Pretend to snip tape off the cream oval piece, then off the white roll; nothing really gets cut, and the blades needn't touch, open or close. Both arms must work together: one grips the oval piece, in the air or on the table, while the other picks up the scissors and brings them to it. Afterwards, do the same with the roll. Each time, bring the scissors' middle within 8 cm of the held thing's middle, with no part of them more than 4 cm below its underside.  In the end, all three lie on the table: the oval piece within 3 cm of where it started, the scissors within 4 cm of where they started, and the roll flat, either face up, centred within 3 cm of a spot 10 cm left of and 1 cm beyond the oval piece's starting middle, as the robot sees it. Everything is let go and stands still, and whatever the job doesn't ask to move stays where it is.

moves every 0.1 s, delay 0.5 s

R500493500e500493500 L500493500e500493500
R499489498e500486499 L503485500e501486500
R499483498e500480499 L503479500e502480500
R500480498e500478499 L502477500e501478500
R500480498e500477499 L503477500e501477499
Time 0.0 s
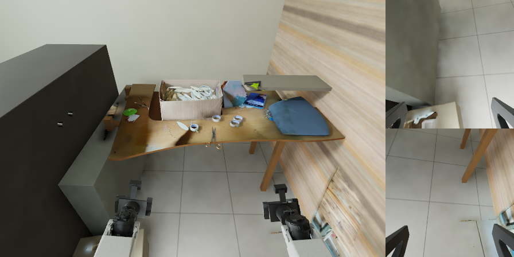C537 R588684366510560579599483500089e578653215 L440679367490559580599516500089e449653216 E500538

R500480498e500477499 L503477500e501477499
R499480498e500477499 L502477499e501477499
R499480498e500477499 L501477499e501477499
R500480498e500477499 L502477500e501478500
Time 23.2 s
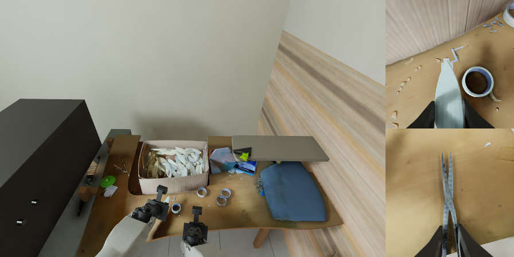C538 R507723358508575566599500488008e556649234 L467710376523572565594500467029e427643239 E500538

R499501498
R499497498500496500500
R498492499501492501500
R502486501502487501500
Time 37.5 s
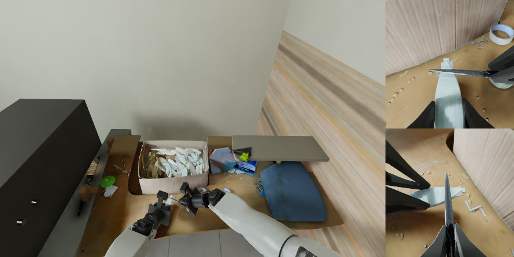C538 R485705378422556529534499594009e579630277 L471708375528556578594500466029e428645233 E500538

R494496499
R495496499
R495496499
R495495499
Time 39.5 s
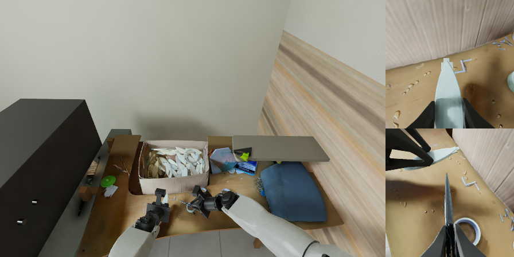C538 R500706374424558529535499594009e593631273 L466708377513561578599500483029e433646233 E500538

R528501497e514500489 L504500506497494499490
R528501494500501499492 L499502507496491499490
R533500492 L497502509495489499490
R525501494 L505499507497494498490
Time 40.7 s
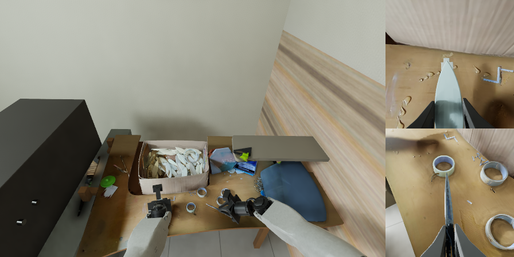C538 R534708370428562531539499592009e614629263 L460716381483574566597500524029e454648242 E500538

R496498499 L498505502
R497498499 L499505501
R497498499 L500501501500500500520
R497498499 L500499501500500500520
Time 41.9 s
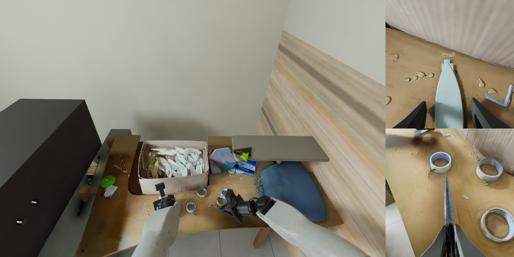C538 R535708370428562532539499592009e615628263 L462723385473579556591501542047e466644254 E500538

L518478486503513501500
L518487486502510501500
L523492486502511501500
L529491486502513501500
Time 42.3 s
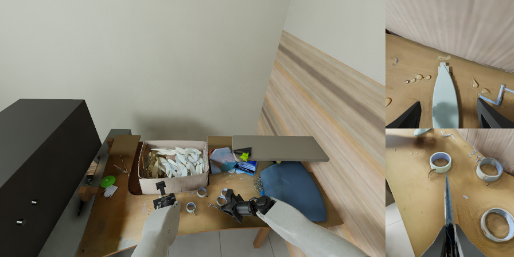C538 R535708370428562532539499592009e615628263 L464718386476578558592500538065e465645252 E500538

L526492488502511500500
L523496488502510500500
L523498488502510501500
L522499487502510501500
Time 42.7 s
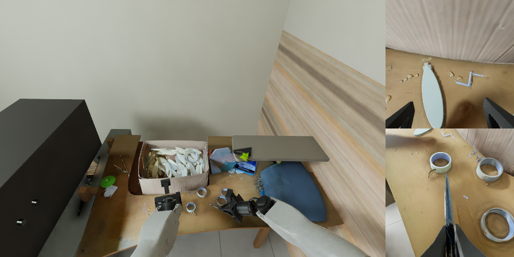C538 R535708370428562532539499592009e615628263 L471710383486575565597499522073e459648243 E500538

L514499492501506500500
L511498495501505500500
L511498496502505501500
L510498496502505501500
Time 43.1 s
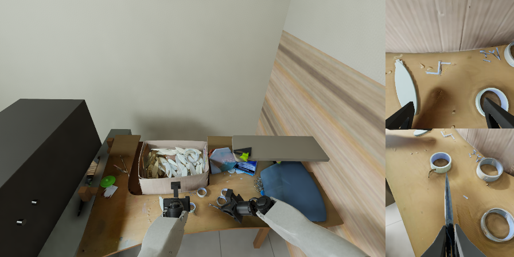C538 R535708370428562532539499592009e615628263 L483707379496572569600499506073e457649239 E500538

L511500495501504500500
L509500496500503500500
L507499497500503500500
L506499497501503500500
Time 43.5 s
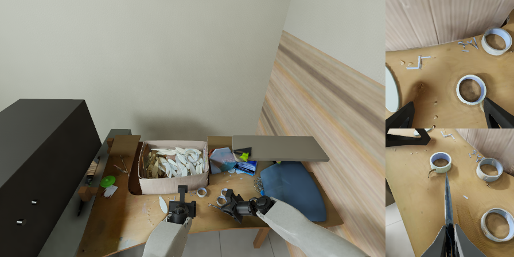C538 R535708370428562532539499592009e615628263 L490707376503570571600500496073e454649236 E500538

L506498497501503500500
L506499497501503500500
L504500497
L501500498
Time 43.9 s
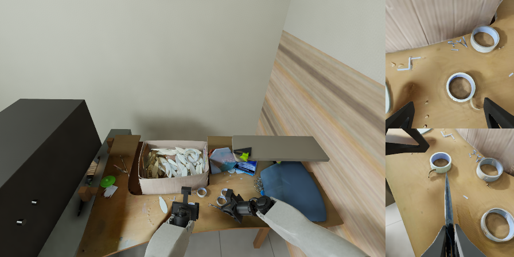C538 R535708370428562532539499592009e615628263 L494708374506570571600500491073e453649236 E500538

hold
hold
hold
hold
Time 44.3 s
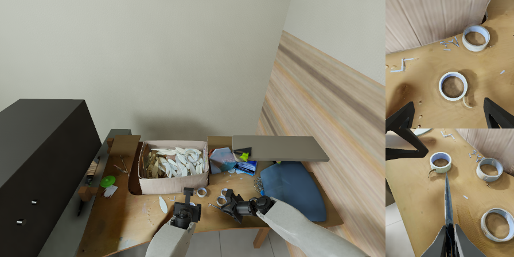C538 R535708370428562532539499592009e615628263 L496707373509569572599500488073e453649236 E500538

hold
hold
hold
hold
L501498500
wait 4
L503510510499500500492
L508520520499500500492
L506516516
L507509516
L506515516
L502519510
L501511506
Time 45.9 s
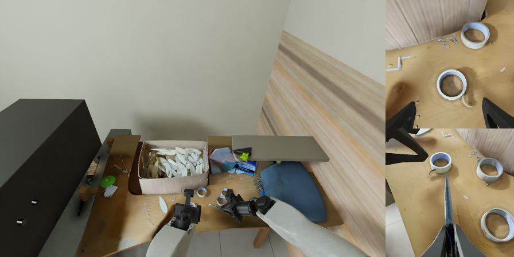C538 R535708370428562532539499592009e615628263 L496712374509570571599501487067e453649237 E500538

L502501506
L503502502
L501498503501500500460
L501497503501500500460
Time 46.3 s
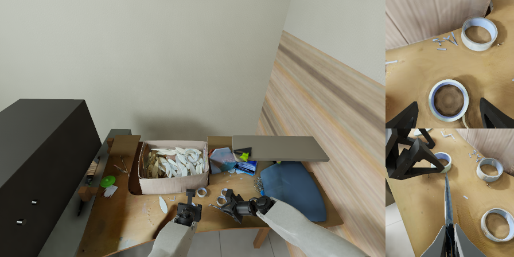C538 R535708370428562532539499592009e615628263 L498719379509570571599501487065e458647244 E500538

L501497502501500500460
L501497502500500500460
L501498502500500500460
L501497502500500500460
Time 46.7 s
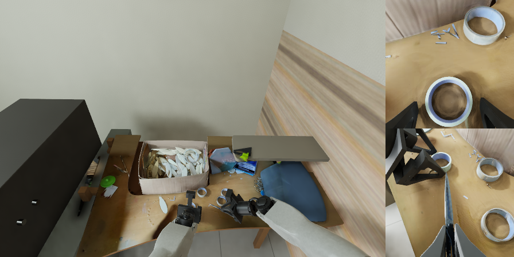C538 R535708370428562532539499592009e615628263 L498723380509570571599501487058e459647246 E500538

R490497503500499501492 L500488501502502499490
R480496506500498501492 L499479500505505498490
R467494510501496502492 L492474497507507498490
R462492513502495503492 L480477493507507499490
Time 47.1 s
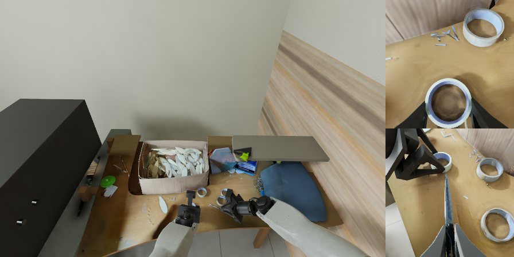C538 R535708370428562532539499592009e615628263 L498722380509570571599501487044e459647246 E500538

R462492513502496503492 L476484489506507500490
R463495511501496502492 L472490486506507500490
R465497509501496502492 L474492486507507499490
R467496509501496502492 L476495486506507499490
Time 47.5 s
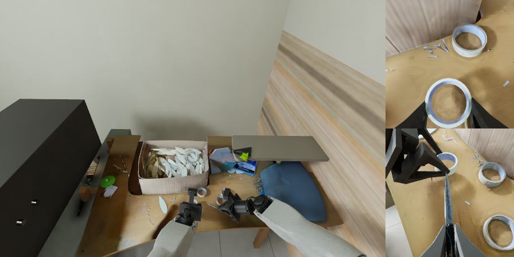C538 R531707371427561530538500592009e612629265 L501716381515566574598499482044e456647244 E500538

R478496507 L482499490503504500490
R483497506501498500492 L491499496
R486500504501498500492 L499497500
R487501504 L504496501
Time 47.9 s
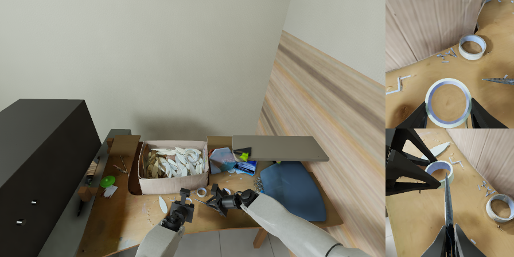C538 R515705376422557526532499595009e601629272 L492708377525556579595499470044e442647237 E500538

R486499503500498501492 L502497501
R488498502 L501497501
R491498503 L501497501
R493499503 L501497501
